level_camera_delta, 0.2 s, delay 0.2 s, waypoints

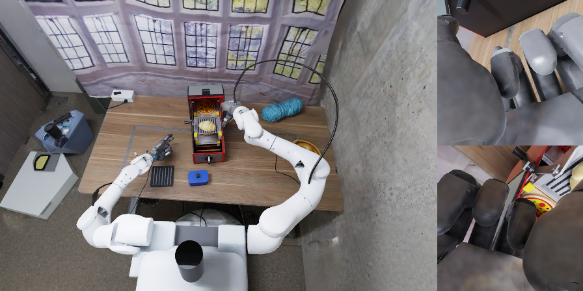R 58 1050 795, -1 100 7, -1 7 -100, 79, tips -56 -120 237, -54 -215 238, -15 -137 142, 7 -135 145, 23 -142 130. L -240 1233 790, 74 -11 66, -5 97 22, 50, tips -42 134 233, -40 195 234, -12 139 145, 10 140 147, 28 145 133. Camera 1350, 2 86 52, 100 -2 0

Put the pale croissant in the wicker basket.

R450510500500501500514t498504499i498494499r500500500 L490500440486508505503t500500500i500500500m500500500
